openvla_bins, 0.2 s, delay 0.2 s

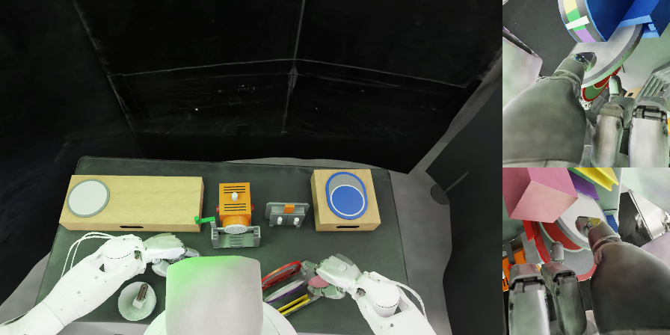R 168 331 1062, -49 41 77, 32 91 -28, 31, tips -49 -75 198, -46 -114 198, -26 -78 97, -6 -80 91, 13 -87 80. L -175 305 1073, 53 68 51, 56 -73 40, 31, tips -46 77 195, -45 115 195, -25 78 97, -4 81 92, 15 85 82. Camera 1220, 2 -48 -88

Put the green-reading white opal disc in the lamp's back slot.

128 128 128 128 128 128 89 128 128 128 128 128 128 128 128 128 128 128 128 128 128 128 123 121 124 128 128 128 88 128 128 128 128 128 128 128 128 128 128 128 128 128 128 128
